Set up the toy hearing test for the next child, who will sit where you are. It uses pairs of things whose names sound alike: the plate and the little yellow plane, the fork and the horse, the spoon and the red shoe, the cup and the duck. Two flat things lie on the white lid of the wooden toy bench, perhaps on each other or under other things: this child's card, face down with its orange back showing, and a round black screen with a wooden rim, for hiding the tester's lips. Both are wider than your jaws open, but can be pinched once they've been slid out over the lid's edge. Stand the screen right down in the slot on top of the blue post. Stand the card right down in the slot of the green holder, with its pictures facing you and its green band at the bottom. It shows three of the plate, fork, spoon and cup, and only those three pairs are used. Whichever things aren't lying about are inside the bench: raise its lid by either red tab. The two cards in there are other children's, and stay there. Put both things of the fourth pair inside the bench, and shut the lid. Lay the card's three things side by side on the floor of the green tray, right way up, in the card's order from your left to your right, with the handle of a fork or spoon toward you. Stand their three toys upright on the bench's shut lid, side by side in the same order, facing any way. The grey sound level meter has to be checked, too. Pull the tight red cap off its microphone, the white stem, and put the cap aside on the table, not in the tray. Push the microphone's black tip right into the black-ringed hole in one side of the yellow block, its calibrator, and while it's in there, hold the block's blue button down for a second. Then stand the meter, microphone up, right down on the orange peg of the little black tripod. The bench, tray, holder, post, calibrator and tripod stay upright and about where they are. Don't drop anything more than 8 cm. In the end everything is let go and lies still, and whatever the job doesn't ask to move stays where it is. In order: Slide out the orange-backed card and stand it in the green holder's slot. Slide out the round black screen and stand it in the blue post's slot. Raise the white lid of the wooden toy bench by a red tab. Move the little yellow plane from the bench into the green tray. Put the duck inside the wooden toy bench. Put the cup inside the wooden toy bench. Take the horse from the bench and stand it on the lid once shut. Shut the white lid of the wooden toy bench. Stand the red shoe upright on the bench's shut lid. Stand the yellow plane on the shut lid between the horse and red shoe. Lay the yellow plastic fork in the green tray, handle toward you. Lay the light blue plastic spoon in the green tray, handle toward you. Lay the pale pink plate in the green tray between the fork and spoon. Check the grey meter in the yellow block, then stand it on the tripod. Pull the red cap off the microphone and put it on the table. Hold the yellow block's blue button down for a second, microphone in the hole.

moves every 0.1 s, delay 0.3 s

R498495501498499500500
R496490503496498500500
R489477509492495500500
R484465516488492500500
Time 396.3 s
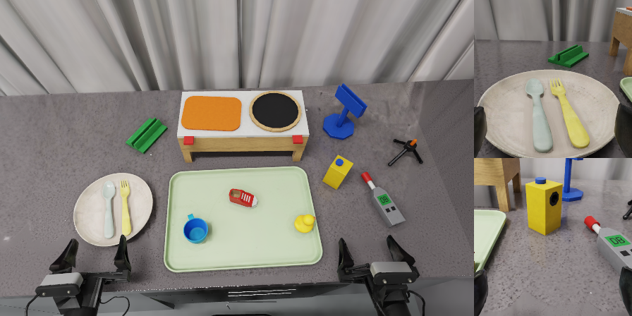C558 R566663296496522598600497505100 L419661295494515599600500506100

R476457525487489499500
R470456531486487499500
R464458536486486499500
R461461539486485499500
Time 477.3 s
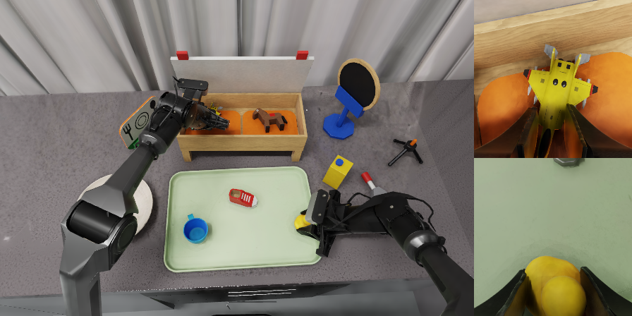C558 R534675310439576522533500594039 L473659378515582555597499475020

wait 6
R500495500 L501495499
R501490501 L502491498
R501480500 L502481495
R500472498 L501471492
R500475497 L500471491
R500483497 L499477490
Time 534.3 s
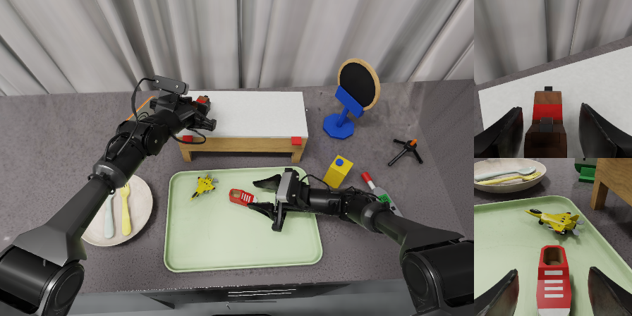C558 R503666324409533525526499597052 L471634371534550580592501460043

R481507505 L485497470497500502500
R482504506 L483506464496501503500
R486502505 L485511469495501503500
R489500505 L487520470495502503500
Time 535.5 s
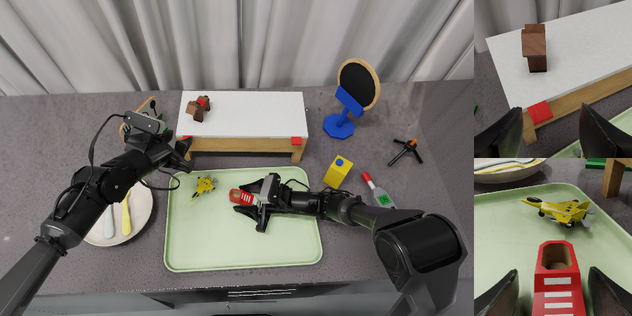C558 R494674326409534523526503597052 L462635343538554575589502454043

R497496501 L500540485492505504500
R497496501 L502549481491507505500
R498496501 L501539487492505503500
R498496501502498499495 L503540487491505503500
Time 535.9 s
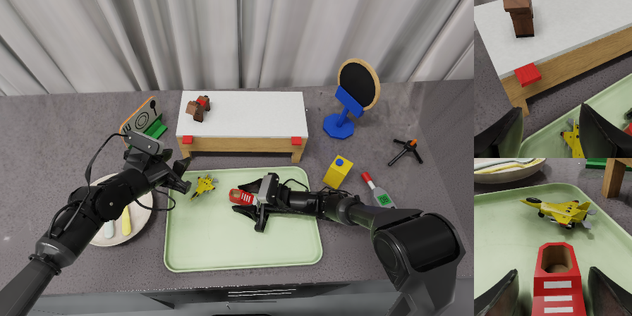C558 R494675326409534523526503597052 L462643336540558571586502450043

R499497500501499499495 L505544487491506504500
R499498499501499500491 L506549485489507504500
R500499498500499500491 L507548486489507504500
R500498498500499500491 L507546487489506504500
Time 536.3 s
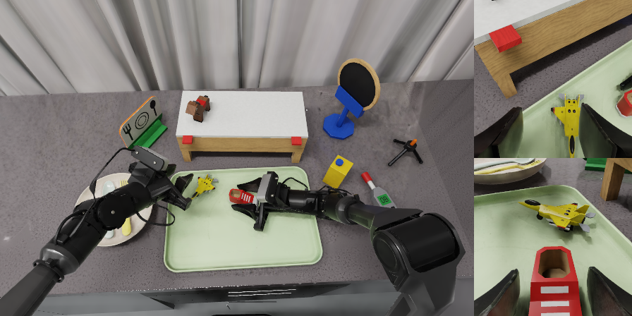C558 R493674327409534523525501597048 L462653330542562566583503444043

R500498499500499500491 L506536490490504503500
R500498500500500500491 L505528492491503502500
R500498500500500501491 L504522493492502501500
R500498500500500501491 L504521493492502500500
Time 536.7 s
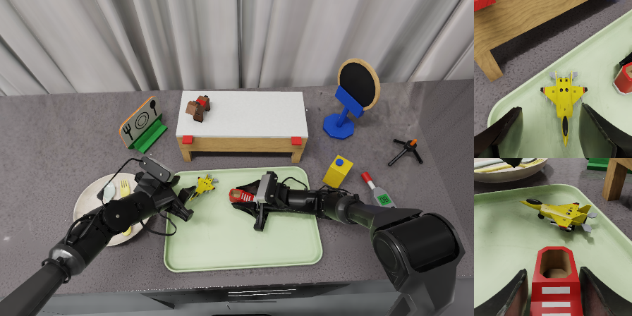C558 R493674327409534523524501597036 L463661328543566562580504440043

R500499500500500500491 L504521493492502500500
R500499500500500500495 L504521493491502501500
R500499500500500500495 L503518493493502501500
R500499501500500500495 L503512493494502500500
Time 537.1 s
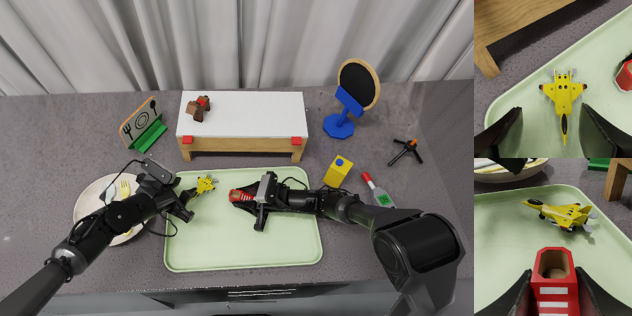C558 R493674327409534522524501597030 L463663328543566561580504440043

R500495501500500500505 L502506495497502500500
R501490501 L502503497
R501485501
R502485502
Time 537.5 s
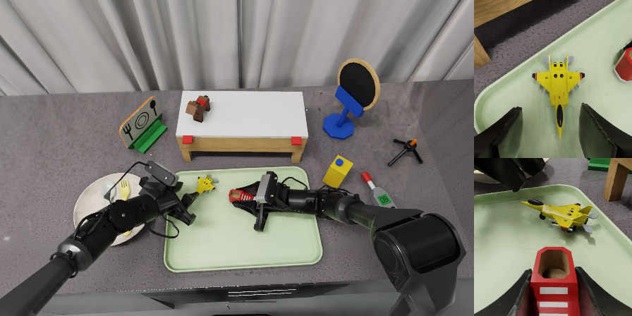C558 R493674326409534522524501597030 L464666327543570557579501439043

R502487503
R503490504
R503492504
R503495504
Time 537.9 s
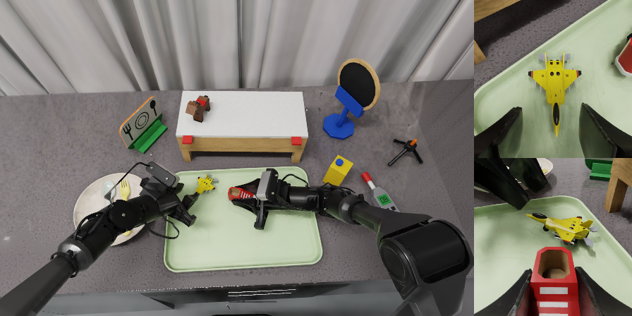C558 R493668326408533521523501597030 L464667326544570556579501438043

R503495504
R503495505
R503494505500503499500
R503496506500503499500
